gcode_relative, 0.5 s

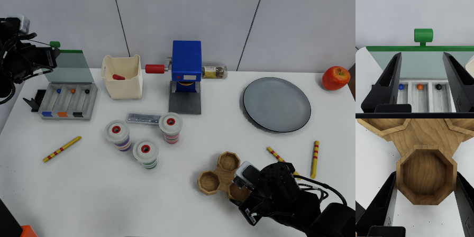R 189 -159 52, 38 38 -84, 71 -70 0, 59. L 537 389 194, 86 1 -50, 1 -100 0, 49. Camera 56 0 656, 50 2 -86, 3 -100 0

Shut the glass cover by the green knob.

T1 G91 G1 X-0.9 Y0.1 Z-0.4 A0.0 B0.0 C0.0 S18.4
T2 G91 G1 X0.0 Y0.0 Z0.0 A0.0 B0.0 C0.0 S50.0
